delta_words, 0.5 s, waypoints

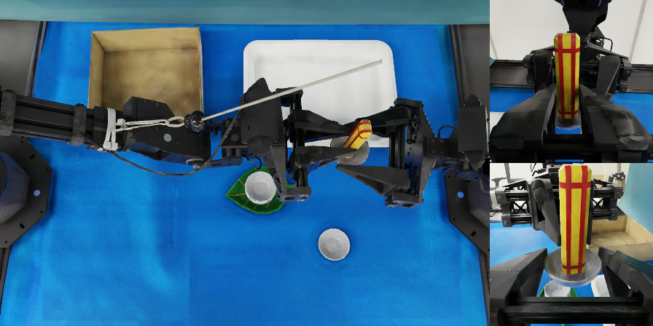R 149 588 196, -99 1 12, 12 1 99, 53. L 142 562 196, 100 3 4, 4 0 -100, 21. Camera 798, 0 96 28, 100 0 0

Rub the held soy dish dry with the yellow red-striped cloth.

R up 2 tipaway 0 close 41 L right 6 down 2 near 1 tipleft 1 close 21
